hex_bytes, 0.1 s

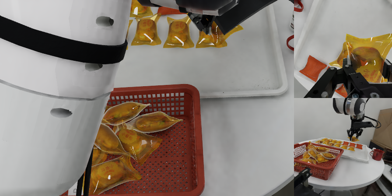R 74 703 787, 2 96 29, -86 17 -48, 49. Camera 855, -9 76 64, 99 12 0

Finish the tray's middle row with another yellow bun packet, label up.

7587548FD8397AA942E6A
